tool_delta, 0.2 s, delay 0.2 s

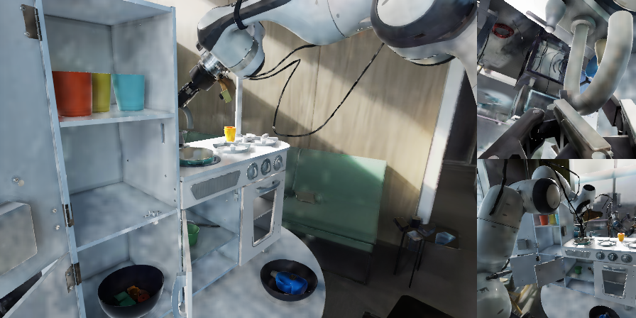R -196 82 872, -68 70 20, -8 20 -98, 40. Camera 677, 1 26 96, 100 -4 0

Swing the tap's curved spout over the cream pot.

R507506496503502509501
